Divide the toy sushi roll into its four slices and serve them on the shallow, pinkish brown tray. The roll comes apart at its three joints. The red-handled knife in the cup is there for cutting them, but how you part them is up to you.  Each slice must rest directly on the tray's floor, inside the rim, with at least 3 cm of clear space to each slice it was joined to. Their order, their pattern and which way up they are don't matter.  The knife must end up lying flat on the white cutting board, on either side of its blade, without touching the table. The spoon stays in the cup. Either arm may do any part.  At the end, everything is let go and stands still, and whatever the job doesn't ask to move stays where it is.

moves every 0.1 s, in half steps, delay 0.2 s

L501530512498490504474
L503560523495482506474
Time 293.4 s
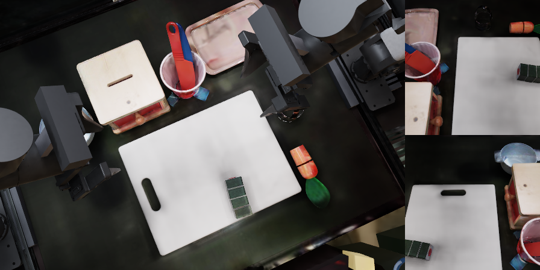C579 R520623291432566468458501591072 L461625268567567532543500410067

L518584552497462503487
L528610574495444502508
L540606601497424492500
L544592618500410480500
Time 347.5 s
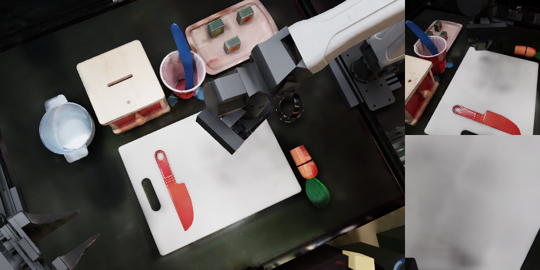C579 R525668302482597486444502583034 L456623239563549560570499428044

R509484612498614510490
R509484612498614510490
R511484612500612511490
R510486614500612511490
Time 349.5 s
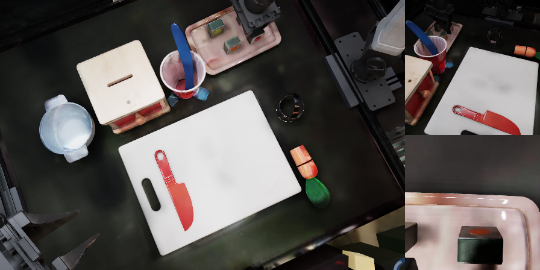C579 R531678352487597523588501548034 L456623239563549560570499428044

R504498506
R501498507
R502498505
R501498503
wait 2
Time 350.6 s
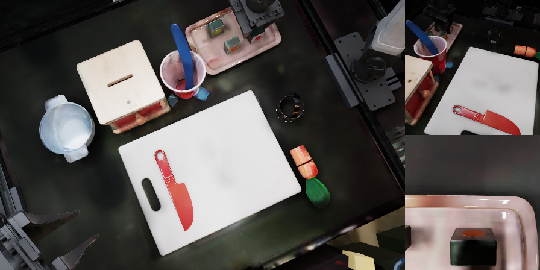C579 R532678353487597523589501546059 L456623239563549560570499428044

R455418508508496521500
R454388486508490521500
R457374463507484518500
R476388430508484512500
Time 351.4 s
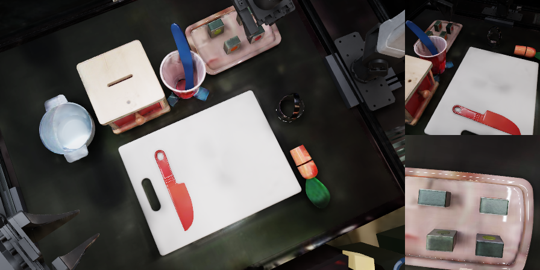C579 R532656338481595526583501555057 L456623239563549560570499428044

R490462474513524510500
R485470493509520510500
R483474499506512511500
R482478496502506510500
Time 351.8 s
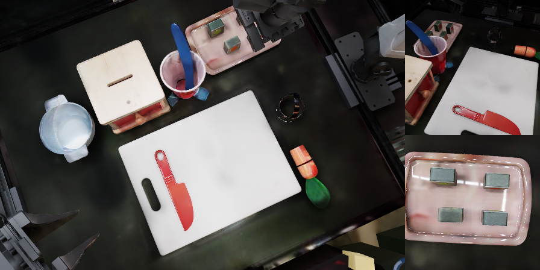C579 R533653333483593533588499548057 L456623239563549560570499428044

R483478494501502507500
R484480493501500507500
R484480493499498506500
R488486492
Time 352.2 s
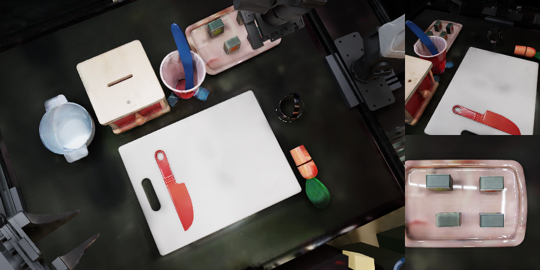C579 R532652333482592534589500546057 L456623239563549560570499428044

R494492495
R500496496
hold
hold
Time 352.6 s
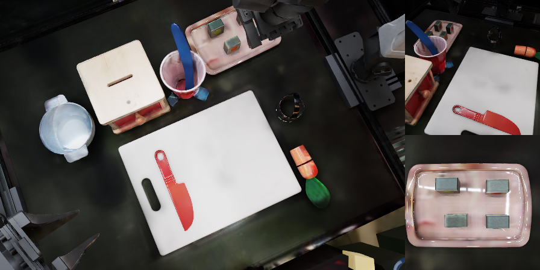C579 R531651333480592534589502546057 L456623239563549560570499428044

hold
hold
hold
hold
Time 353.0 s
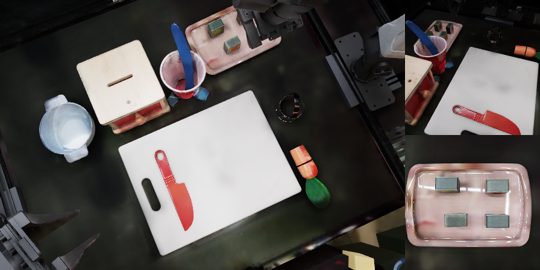C579 R531651333480592534589502546057 L456623239563549560570499428044

hold
hold
hold
hold
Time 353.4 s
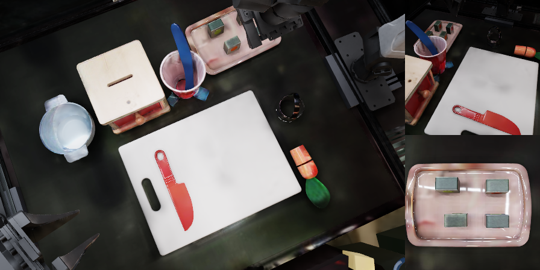C579 R531651333480592534589502546057 L456623239563549560570499428044

hold
hold
hold
hold
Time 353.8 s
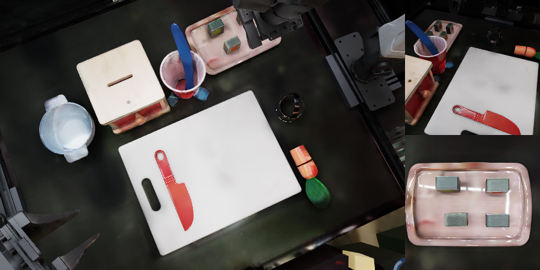C579 R531651332480592534589502546057 L456623239563549560570499428044

done
